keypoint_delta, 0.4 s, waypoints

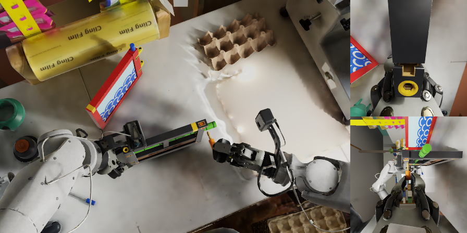R 101 918 213, -94 3 33, 4 100 0, 12. L -131 993 199, 43 89 17, 36 0 -93, 32. Camera 1063, 0 95 30, 100 0 0

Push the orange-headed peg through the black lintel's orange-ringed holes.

R490500495502500502498476502 L501500500500501495497501503
